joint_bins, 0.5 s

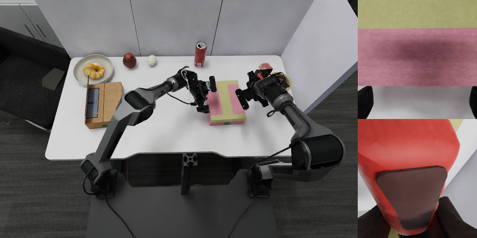R joints 11 75 -50 -22 40 -91, 326 -302 195, 52 -14 -84, 80 43 42, 31. L joints -46 137 -112 -20 50 54, 355 -120 58, 4 -43 -90, -100 -6 -1, 99. Camera -187 14 934, 46 -1 -89, 0 -100 1

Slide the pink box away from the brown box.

126 128 128 130 127 118 0 125 137 111 130 135 123 254
